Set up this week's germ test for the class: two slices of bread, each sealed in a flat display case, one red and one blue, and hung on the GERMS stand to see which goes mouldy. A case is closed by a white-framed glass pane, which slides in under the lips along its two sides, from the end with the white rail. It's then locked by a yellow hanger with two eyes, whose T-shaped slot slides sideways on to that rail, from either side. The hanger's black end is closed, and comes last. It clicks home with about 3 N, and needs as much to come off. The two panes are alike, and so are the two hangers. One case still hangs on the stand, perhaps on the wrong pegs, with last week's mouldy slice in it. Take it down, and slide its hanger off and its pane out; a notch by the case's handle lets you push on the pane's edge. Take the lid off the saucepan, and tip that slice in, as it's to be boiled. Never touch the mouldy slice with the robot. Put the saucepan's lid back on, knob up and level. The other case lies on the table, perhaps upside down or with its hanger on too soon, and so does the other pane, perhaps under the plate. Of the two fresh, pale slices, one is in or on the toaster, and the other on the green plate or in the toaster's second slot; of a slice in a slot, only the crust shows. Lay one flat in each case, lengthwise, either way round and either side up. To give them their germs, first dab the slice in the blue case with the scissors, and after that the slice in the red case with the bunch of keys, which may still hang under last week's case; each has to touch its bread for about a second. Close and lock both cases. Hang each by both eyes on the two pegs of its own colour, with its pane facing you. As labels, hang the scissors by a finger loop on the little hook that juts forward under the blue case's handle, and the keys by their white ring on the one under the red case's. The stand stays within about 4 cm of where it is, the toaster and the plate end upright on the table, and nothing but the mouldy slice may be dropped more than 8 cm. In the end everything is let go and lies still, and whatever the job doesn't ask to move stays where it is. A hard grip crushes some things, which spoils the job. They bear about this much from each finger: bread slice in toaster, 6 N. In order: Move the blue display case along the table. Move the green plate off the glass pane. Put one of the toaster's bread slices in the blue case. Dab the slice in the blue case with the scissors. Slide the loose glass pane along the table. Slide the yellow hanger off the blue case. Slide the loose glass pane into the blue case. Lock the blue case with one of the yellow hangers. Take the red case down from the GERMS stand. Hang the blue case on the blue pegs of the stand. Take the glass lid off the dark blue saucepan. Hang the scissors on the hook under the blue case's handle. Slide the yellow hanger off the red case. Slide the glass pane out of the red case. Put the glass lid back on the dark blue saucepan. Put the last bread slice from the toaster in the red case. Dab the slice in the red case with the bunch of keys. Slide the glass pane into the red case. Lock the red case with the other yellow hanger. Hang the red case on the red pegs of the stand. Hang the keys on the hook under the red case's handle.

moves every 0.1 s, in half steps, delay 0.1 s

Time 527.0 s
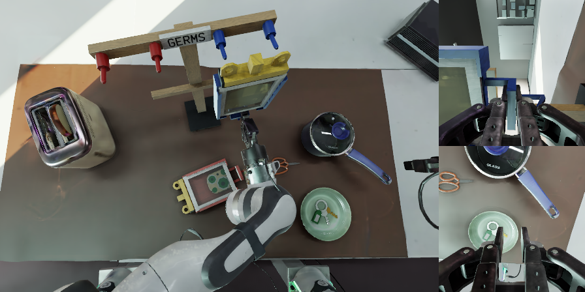C582 R624613254500600500600500507023e609553135 L523639301477497597499600503012e448586178

L502508514
L505508513
L505508511
L505508511
L505508511
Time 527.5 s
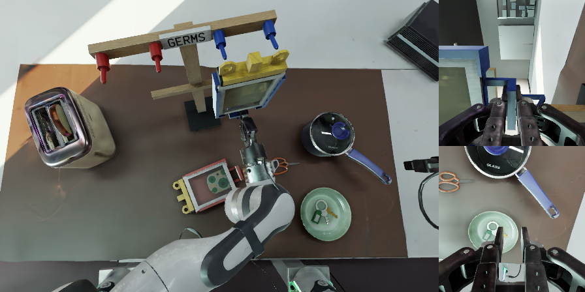C582 R624613254500600500600500507023e609553135 L522639302477497597499600503012e448586179

L505508511
L503504508
L503502506
L506498505
